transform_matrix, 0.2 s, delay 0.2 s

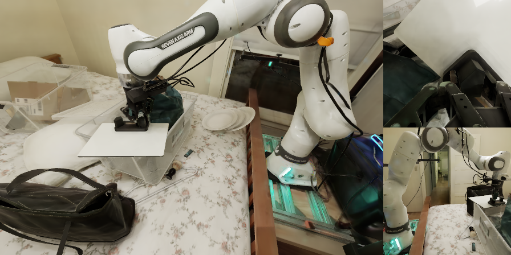R 656 114 274, -8 4 -100, 46 89 0, 38. Camera 341 569 692, 16 -75 -64, -96 -26 7
matrix: -0.884 0.461 -0.081 0.656 0.460 0.887 0.037 0.114 0.089 -0.005 -0.996 0.274; gripper: 0.038

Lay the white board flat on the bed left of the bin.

matrix: -0.884 0.462 -0.074 0.652 0.460 0.887 0.036 0.114 0.082 -0.002 -0.997 0.277; gripper: 0.000
